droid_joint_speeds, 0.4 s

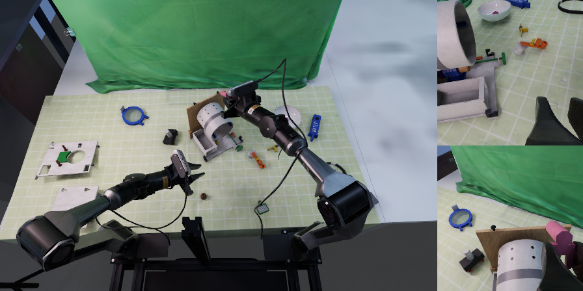R joints 27 88 -71 20 7 -20, 408 -43 282, 74 53 -42, 54 -84 -9, 19. L joints -35 66 -22 71 -25 -46, 210 57 142, 43 -76 -49, -90 -42 -13, 23. Camera -136 -10 934, 49 0 -87, 1 -100 0

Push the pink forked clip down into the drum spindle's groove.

[0.04, 0.20, -0.09, -0.55, -0.67, 0.24, 0.95, 0.00, 0.00, 0.00, 0.00, 0.00, 0.00, 0.77]
